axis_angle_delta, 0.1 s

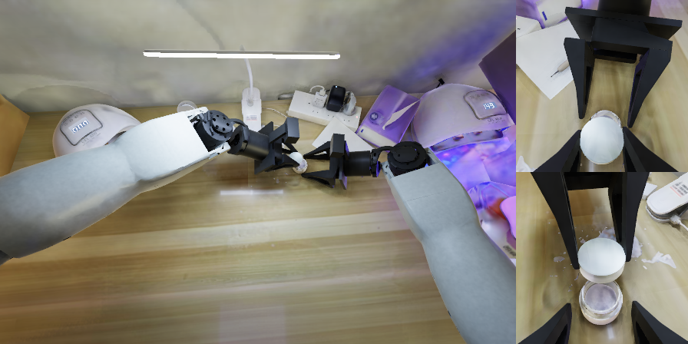R 547 -216 16, 18 87 -46, 98 -19 1, 48. L 554 -177 49, -2 -83 -56, -100 2 0, 32. Camera 309 -84 559, 38 -1 -92, -3 -100 1

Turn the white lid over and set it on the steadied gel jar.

right position: 0.0 0.3 0.0; rotation: 0.79 -0.39 0.47 0.2; gripper: 4.8
left position: -0.1 -0.7 0.0; rotation: -0.61 -0.79 0.07 0.1; gripper: 2.1
